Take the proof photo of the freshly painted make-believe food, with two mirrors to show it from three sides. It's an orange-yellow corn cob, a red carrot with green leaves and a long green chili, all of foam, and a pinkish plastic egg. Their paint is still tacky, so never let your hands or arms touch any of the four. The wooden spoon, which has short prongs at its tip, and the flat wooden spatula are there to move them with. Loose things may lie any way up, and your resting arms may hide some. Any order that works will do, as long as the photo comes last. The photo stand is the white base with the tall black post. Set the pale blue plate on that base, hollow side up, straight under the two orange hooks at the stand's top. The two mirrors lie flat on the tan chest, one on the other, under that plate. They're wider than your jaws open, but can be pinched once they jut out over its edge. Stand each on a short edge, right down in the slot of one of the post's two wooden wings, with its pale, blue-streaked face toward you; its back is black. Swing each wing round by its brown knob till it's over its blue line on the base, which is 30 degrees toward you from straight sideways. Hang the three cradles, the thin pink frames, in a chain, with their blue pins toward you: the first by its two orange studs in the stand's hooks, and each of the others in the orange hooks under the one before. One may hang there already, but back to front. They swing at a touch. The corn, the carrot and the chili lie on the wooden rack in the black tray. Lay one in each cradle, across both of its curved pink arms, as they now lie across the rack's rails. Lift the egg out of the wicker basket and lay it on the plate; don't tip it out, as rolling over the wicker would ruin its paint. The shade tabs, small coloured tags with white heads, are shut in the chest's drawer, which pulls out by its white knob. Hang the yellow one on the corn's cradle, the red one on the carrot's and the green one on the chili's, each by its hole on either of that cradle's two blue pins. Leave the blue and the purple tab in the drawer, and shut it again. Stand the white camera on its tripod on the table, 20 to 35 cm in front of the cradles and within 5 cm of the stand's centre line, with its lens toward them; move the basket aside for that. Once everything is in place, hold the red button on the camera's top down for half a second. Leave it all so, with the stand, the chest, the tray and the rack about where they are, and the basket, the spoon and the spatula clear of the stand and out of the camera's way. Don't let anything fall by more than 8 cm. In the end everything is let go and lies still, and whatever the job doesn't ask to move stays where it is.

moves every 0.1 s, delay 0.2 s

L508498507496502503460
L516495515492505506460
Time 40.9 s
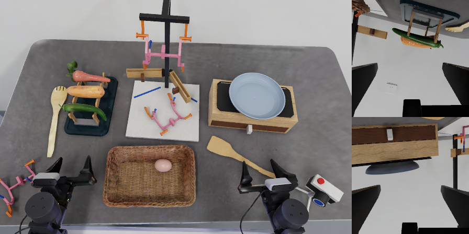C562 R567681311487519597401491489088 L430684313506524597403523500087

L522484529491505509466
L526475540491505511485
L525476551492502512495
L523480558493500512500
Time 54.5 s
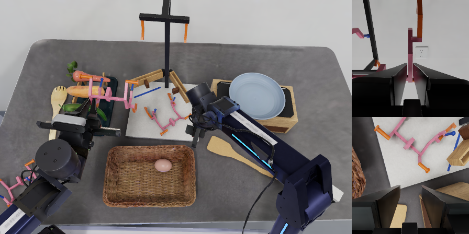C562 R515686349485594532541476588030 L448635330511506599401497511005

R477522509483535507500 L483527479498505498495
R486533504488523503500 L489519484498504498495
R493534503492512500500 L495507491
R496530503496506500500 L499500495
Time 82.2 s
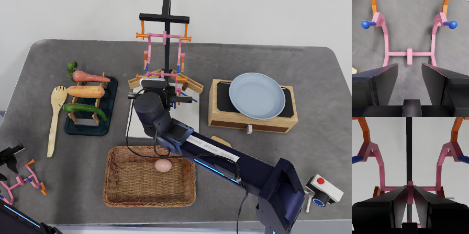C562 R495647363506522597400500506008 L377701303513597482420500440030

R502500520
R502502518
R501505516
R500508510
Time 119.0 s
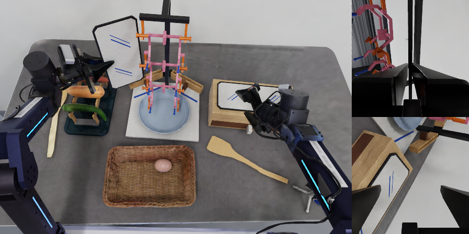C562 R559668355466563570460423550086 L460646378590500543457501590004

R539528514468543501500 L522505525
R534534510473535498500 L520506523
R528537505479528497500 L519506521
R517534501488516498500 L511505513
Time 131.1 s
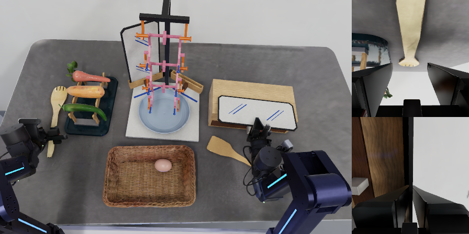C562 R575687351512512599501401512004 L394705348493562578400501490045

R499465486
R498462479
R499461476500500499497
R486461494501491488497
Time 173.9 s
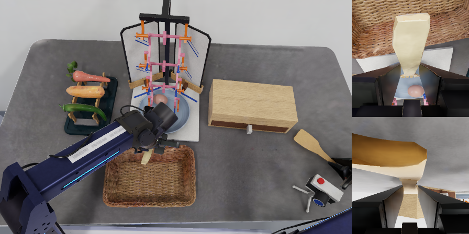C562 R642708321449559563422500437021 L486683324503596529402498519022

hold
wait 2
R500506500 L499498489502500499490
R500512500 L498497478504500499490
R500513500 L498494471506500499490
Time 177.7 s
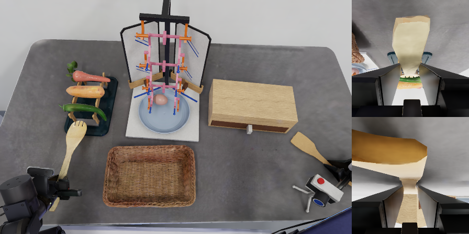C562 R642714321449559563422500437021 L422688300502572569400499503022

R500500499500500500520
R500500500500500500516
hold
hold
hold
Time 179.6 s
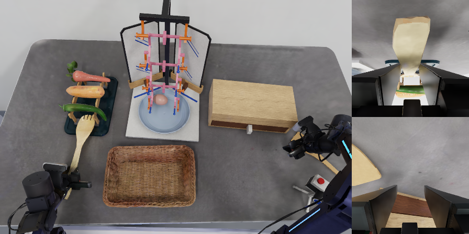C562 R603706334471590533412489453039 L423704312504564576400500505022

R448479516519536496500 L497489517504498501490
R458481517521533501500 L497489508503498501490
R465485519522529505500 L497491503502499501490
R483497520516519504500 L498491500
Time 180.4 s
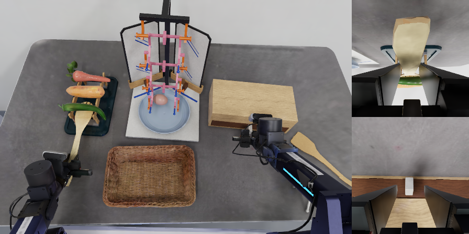C562 R573704342504581558400500507039 L422698320503559581400500504022

R501494506504501500500 L499485499
R501495506503501500500 L499485499
R501495505503501500500 L499487500
R501496504 L499494499
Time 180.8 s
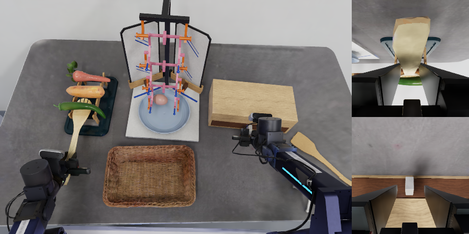C562 R573703343504580560400500508039 L422692320503557582400500504022

R501497503 L499498499
R501498502
R501498501 L498499501
L498499501
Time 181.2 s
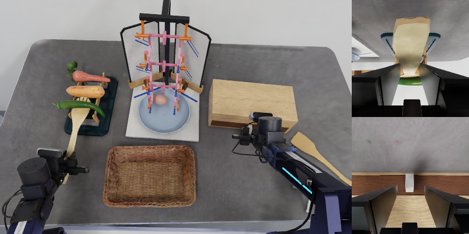C562 R574703344505579561400500508039 L422691320503558581400500504022

L499499501
hold
hold
hold
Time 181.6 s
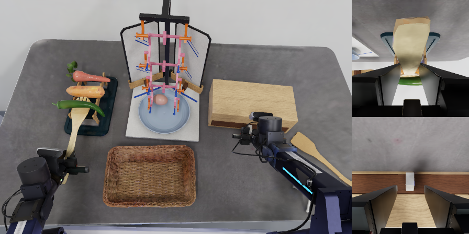C562 R574702344505579562400500508039 L422691320503558581400500504022

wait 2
L502497498500501500490
L504494495
L508489492500503500490
L511487489500504500490
L516482485500505500490
L519479482499506500490
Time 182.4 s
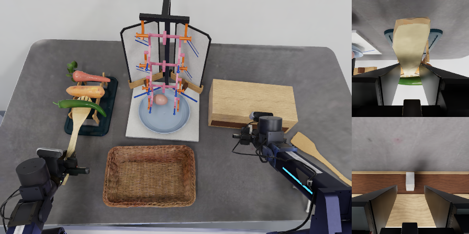C562 R574702344505579562400500508039 L425686318505557582400500507022

L522476481499506500490
L523475480498506500490
L524473481498504500490
L524473483498503500490
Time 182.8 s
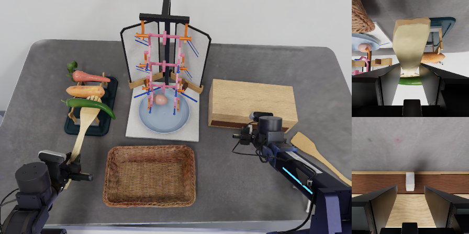C562 R574702344505579562400500508039 L433677313512556582401499515022

L524474486
L525474487499499500490
L525475489
L524474491499496500490
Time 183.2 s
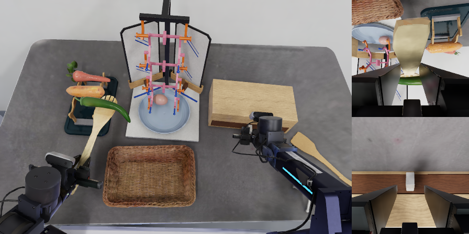C562 R574702344505579562400500508039 L446664306519557580403500524022

L524475494499495501490
L525475494500494501490
L527476495500493501490
L526476496501492501490
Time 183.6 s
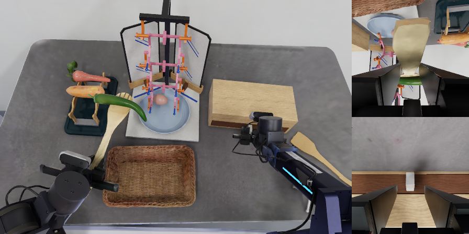C562 R574702344505579562400500508039 L457655303520558579403500524022

L526477498501492501490
L527477499501492501490
L528477500501492501490
L528477500501492502490
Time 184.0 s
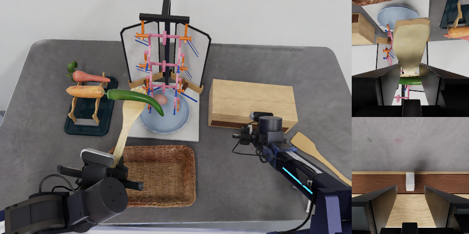C562 R574702344505579562400500508039 L472644301515559580402501518022

L525479501502492503490
L522480502502492503490
L517483502502493503490
L513486503502494503490
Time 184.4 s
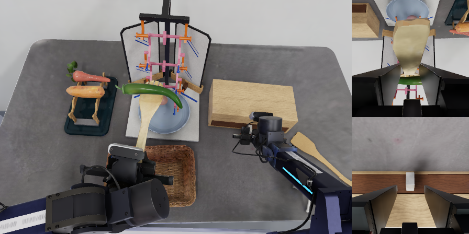C562 R574702344505579562400500508039 L486635300509559580401502510022

L508489503503495504490
L505492503503496504490
L499495502503498504490
L496497502503499504490
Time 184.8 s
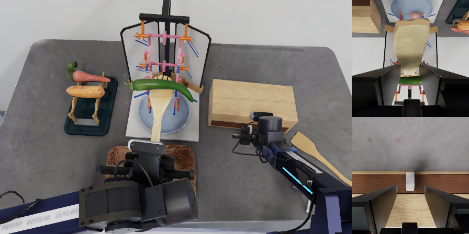C562 R574702344505579562400500508039 L492631300505560580400502505022

L495498503503499503490
L495498503503499503490
L495499503503499503490
L495499503503499503490
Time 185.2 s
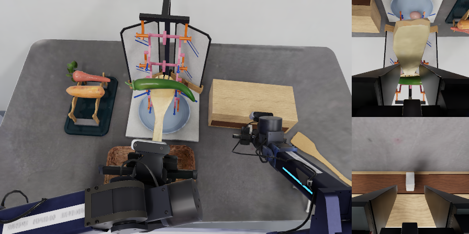C562 R574702344505579562400500508039 L492631300505560580400502505022

L496499502502499503490
L497499501
hold
hold
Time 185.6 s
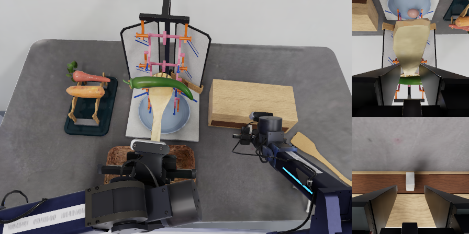C562 R574702344505579562400500508039 L491631301503558581400499504022

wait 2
L501500506
L502501511
L504501517
L504502520
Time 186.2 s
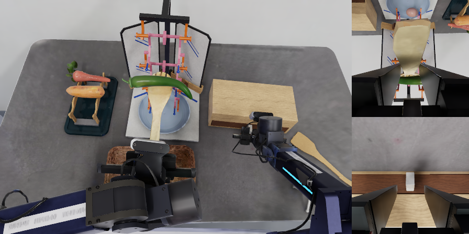C562 R574702344505579562400500508039 L491630302503558582400499504022

L506502521
L507503521498502500490
L507503521498503500490
L507503521498503500490
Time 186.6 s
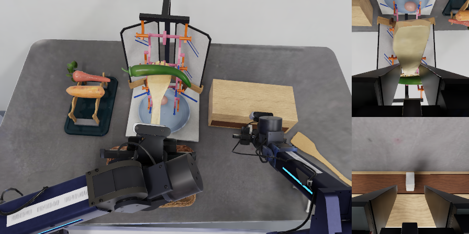C562 R574702344505579562400500508039 L491630311501557582400499502022

L507503518499503500490
L507504515
L507504514499502499490
L506505515
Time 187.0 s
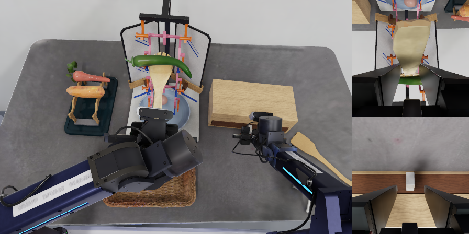C562 R574702344505579562400500508039 L492631319501557582400498502022

L506506514498502499490
L506506513497503499490
L507506511497503499490
L507506509497503499490
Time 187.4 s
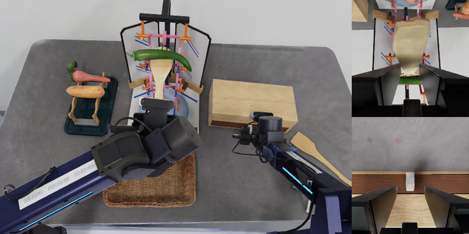C562 R574702344505579562400500508039 L492632324500557582400498502022

L507506507497502498490
L506506507497502498490
L506507505497502498490
L506508503497502498490
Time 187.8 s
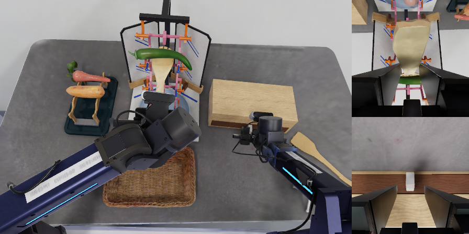C562 R574702344505579562400500508039 L493634327500559581400497502022

L505511501498503498490
L505515501498502499490
L506513500499502498490
L506511500499502498490
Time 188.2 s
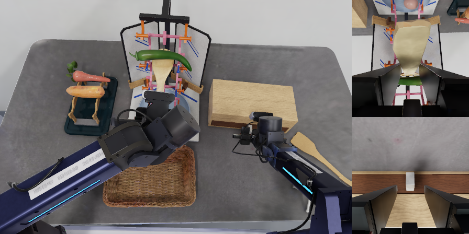C562 R574702344505579562400500508039 L493637329500561580400497502022

L505506500499502498490
L505502500499502498490
L505501499499502498490
L504501499499502498490
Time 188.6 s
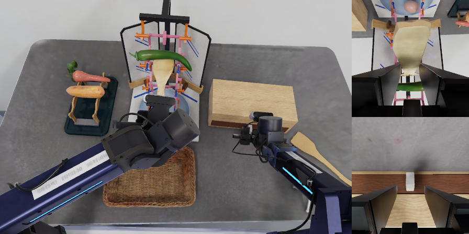C562 R574702344505579562400500508039 L493640329500561580400497502022

L504502499499502498490
L503501500
L502501500
hold
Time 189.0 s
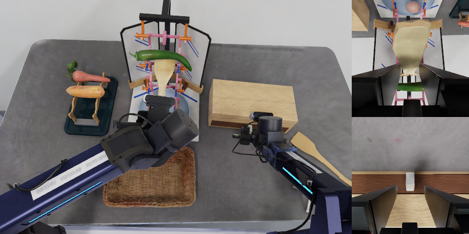C562 R574702344505579562400500508039 L494641329502561579400499503022

hold
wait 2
L500500489
L499500478
L497499470
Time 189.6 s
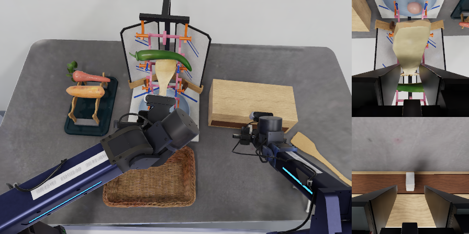C562 R574702344505579562400500508039 L494641328503561579400499505022

L494498470
L494497470
L494497470
L493493465
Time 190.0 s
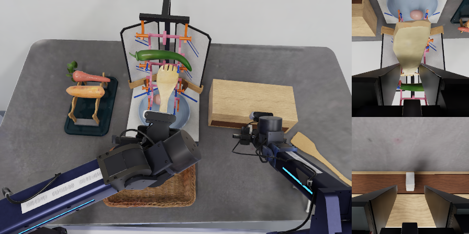C562 R574702344505579562400500508039 L494640316505562578400500507022

L492488460501497501490
L478494474498495502490
L464504491494493504490
L452516511490493505490
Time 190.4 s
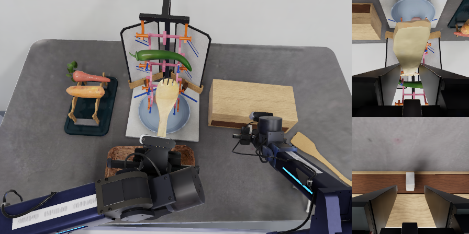C562 R574702344505579562400500508039 L493638302504563578400499506022

L448525522487494505490
L446529524486496503490
L447531521487499502490
L447532515488501499490
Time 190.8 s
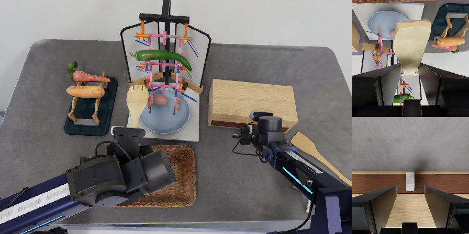C562 R574702344505579562400500508039 L472646309493574567400495495022

L447532513490502498490
L448532507494504496490
L448533504498505495490
L450533500503507496490
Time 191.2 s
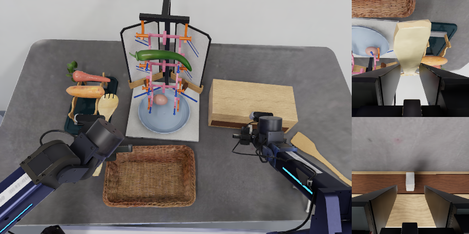C562 R574702344505579562400500508039 L452657314493582557400496493022

L451533499507509497490
L458530498511509499490
L465528498514510501490
L480526504513508502490
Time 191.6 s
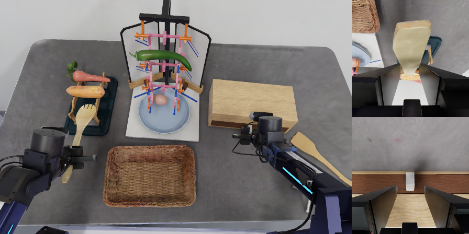C562 R574702344505579562400500508039 L430672312498581558400501496022

L492525510511507502490
L500520513509505500490
L501516513508503499490
L502506510506502499490
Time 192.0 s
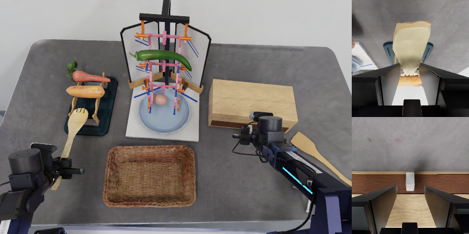C562 R574702344505579562400500508039 L421686313500574568400499502022

L503499506504501499490
L503495504503501499490
L503497502
L502497502
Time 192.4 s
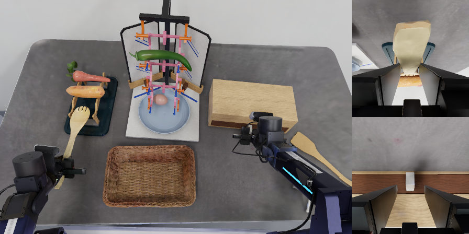C562 R574702344505579562400500508039 L422689315501571570400499503022

L502497502
L502498502
L502498501
hold
hold
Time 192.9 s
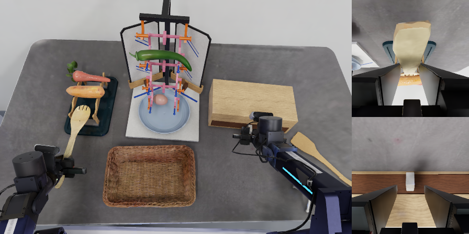C562 R574702344505579562400500508039 L422688315502570571400499503022

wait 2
L500506501501500500490
L500511503502500500490
L500519506504499500490
L500523508505499500490
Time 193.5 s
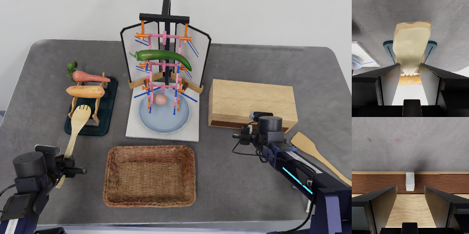C562 R574702344505579562400500508039 L422689315502570572400499503022

L500525511506498501490
L499522515507498501490
L498513523507498501490
L498505529506498501490
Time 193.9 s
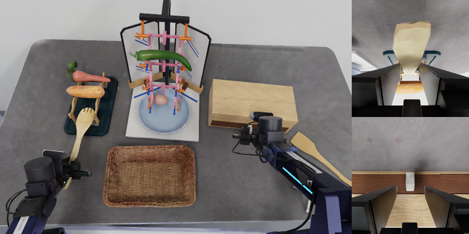C562 R574702344505579562400500508039 L423699318503567574400500503022

L498500532506499501490
L498498532505499501490
L499497531504499501490
L499498530503498501490
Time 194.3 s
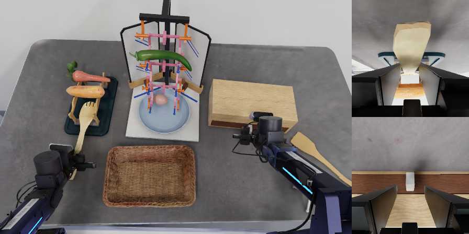C562 R574702344505579562400500508039 L424703329502563578400500503022

L498497521503498501490
L497495514503499501490
L497492506
L497491503502499500490
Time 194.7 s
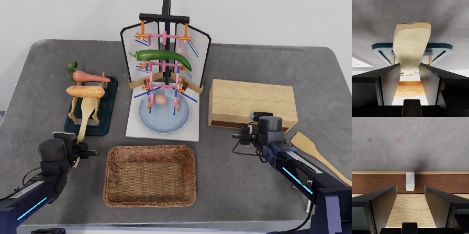C562 R574702344505579562400500508039 L424702337502560580400500503022

L498492500
L498493499501499500490
L498492499
L498490500
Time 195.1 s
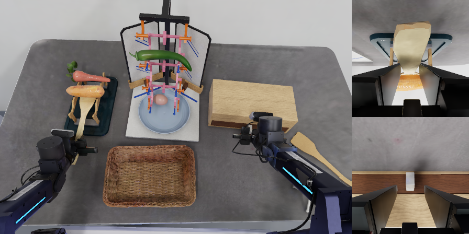C562 R574702344505579562400500508039 L424699338502559581400500502022

L498488500
L499485500501499501490
L499486500
L498488500
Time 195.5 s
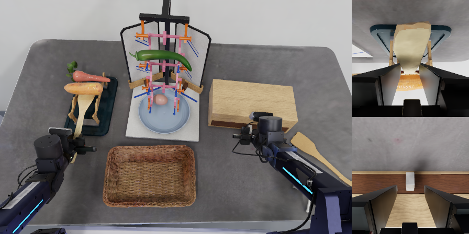C562 R574702344505579562400500508039 L424694337501557582400500502022

L497494500
L497498500
L497500500
L497499500
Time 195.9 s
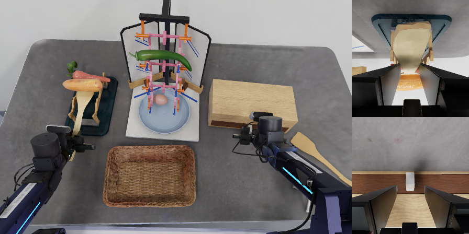C562 R574702344505579562400500508039 L424691337502557582400500502022

L497499501
L498499501
L498499501
L499499501
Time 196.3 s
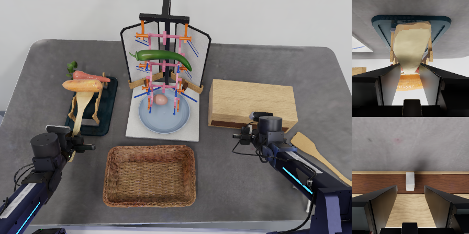C562 R574702344505579562400500508039 L424691337501557582400500502022

hold
hold
hold
hold
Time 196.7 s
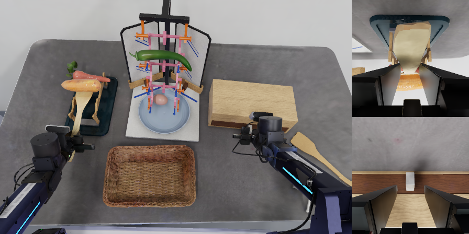C562 R574702344505579562400500508039 L423691337501557582400499501022

L502498498500501499490
L504497495501502500490
L509496490500504500490
L513497485499505499490
L518497480499506499490
L521496477499507500490
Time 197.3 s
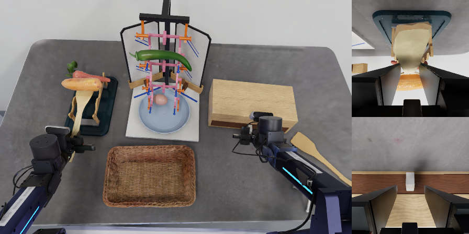C562 R574702344505579562400500508039 L425688335503555584400499504022

L525495474499508500490
L527494472498507500490
L530497472497506500490
L530499473497504500490
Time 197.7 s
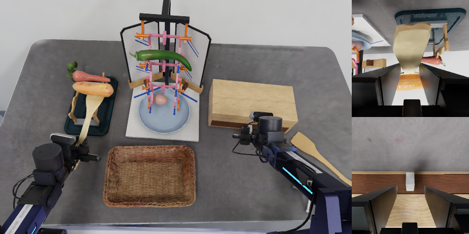C562 R574702344505579562400500508039 L435683327512553584401499515022

L531499475
L530500477498499500490
L530500479499497500490
L530500482499496500490
